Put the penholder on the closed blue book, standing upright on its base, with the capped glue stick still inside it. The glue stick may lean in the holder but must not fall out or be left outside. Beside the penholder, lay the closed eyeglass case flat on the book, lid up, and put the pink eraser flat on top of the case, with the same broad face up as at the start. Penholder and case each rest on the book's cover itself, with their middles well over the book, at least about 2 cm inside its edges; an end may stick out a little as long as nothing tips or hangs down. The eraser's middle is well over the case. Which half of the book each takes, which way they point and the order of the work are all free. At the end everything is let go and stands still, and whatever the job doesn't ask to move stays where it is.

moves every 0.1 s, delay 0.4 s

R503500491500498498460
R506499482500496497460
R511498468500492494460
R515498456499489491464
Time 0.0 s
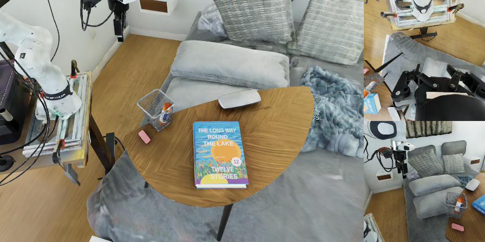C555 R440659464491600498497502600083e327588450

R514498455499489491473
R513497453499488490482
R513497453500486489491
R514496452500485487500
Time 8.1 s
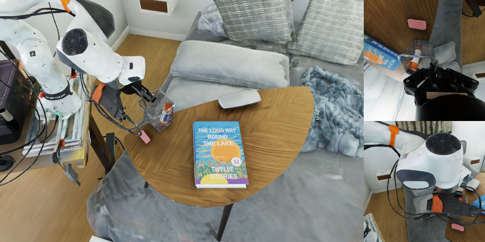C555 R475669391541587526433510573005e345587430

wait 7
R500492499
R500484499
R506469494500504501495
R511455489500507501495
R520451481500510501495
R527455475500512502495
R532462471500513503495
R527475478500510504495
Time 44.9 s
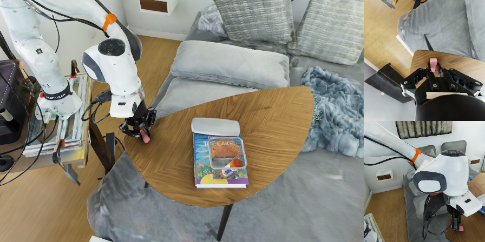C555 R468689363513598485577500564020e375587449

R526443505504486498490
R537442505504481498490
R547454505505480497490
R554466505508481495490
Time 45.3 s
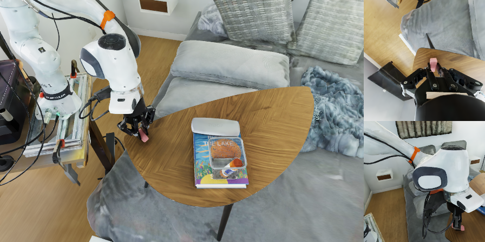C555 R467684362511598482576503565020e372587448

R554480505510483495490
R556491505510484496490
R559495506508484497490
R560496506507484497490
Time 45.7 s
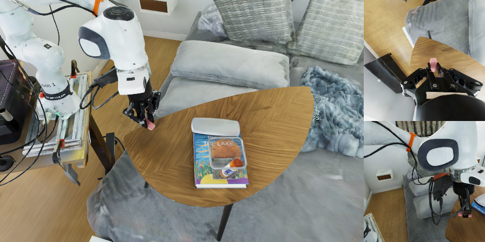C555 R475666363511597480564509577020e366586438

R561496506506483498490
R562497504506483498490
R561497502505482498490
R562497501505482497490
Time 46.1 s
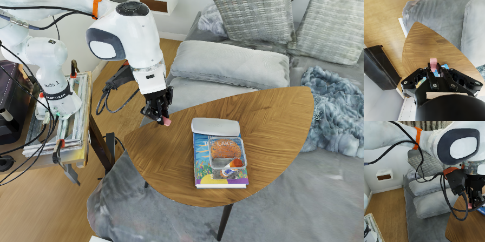C555 R488663363515598486550505586020e367592418

R562497501505482497490
R561497501505483498490
R559500501505484498490
R555502500504485497490
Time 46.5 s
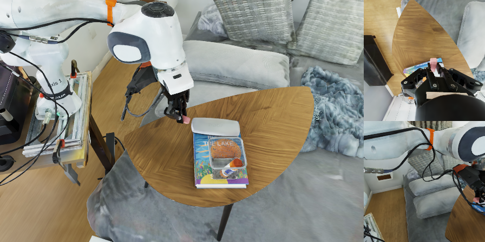C555 R503663365516598489537504593020e378601408

R549504500504487497490
R538502498504490497490
R526505498504493497490
R518506497503495497490
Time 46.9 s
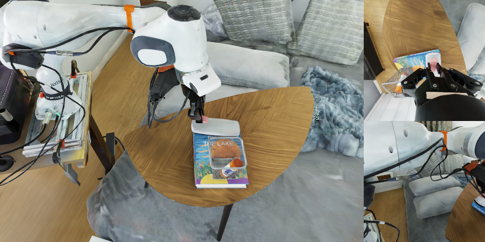C555 R518664366516598493522504597020e391611404

R511507497503496497490
R508503497502497497490
R508501499502497496490
R508500499501497496490
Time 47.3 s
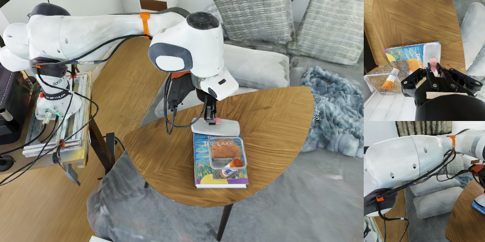C555 R527667366516599496515502599020e402620404

R508498499501497496490
R508499499501497496490
R508501499501497496490
R508503499501497496490
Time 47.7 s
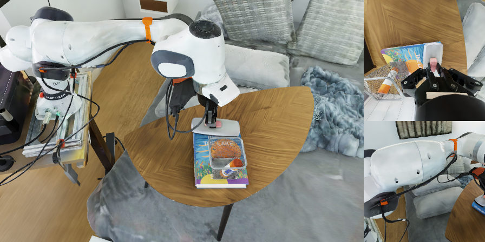C555 R527671366516599497514501599020e403622403

R508505499501497496490
R508505499501497496490
R508505499501497496490
R508505499501497496490
R508505499501497496490
R508505500501498496490
R507505500501498496490
R507505500501498496490
R507505500501498497490
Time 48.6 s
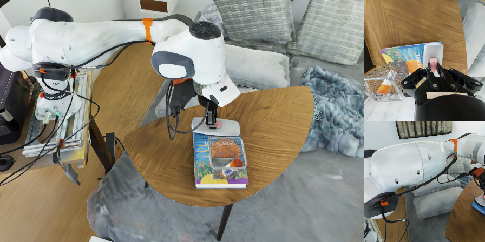C555 R527671365516599497513501599020e403623403

R506505500501498497490
R506505500501498497490
R506505500501498497490
R503502500500499499517
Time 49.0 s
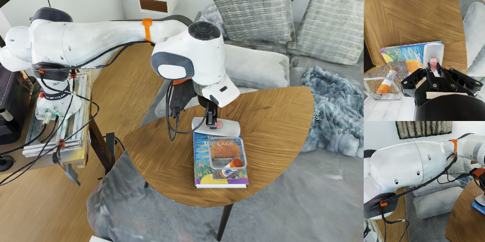C555 R527671365517599497513501599020e403622403

R500500500500500500517
R500499500500500500517
R500497501501500500510
R500487502
R499476502
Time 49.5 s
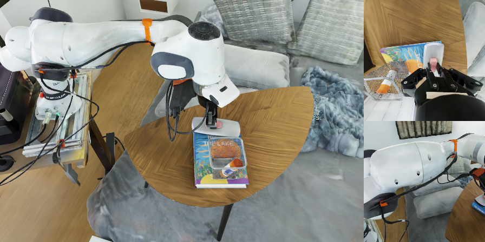C555 R527671365517599497513501599024e403622403

R494457505
R490439508501499498500
R481431513501498497500e484475508
R474429516501497496500
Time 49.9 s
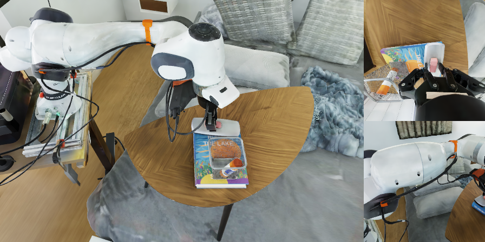C555 R527672365516599497513501599037e403622403

R474446515501497497500
R477465514502498498500
R481482513502498500500
R485490514502498500500
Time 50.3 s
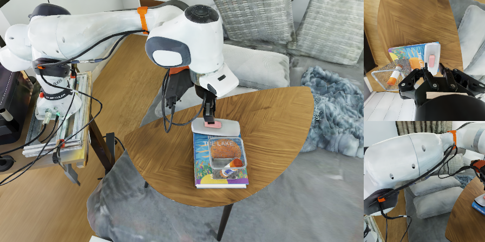C555 R524659366517599496514501599038e402620405

R488491514502498499500
R490490514502498499500
R494489512502499498500
R497489510502499498500
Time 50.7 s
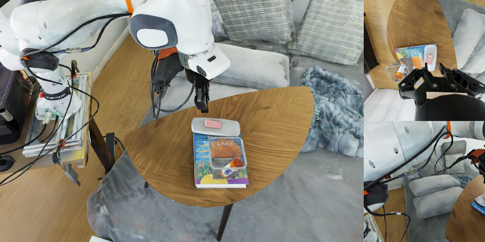C555 R519649367518598496514502599038e396614405

R499490510502499497500
R500490510502499497500
R500490509502499497500
R500491507501499497500
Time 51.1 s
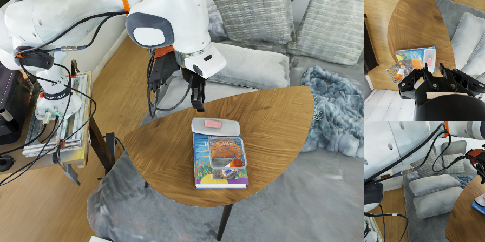C555 R516649368517598496513502599038e394612405

R500493504
R500497502
hold
R501502500
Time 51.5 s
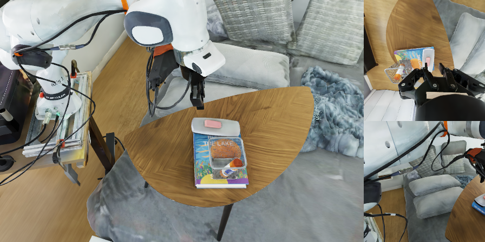C555 R516648369518598498512500599038e393611405

R502502499
R502501499
hold
hold
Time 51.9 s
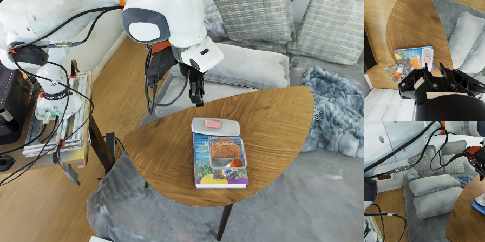C555 R515646370519598497512500599038e391610405

hold
hold
hold
hold
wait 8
